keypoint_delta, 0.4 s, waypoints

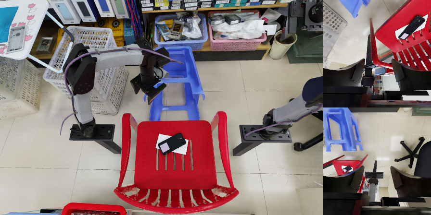R 453 523 515, 0 88 48, 100 1 -2, 87. L -139 766 417, -6 99 -14, 71 -6 -70, 87. Camera 1281, -6 90 42, 100 7 0

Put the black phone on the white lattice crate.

L590597373485508510526498543
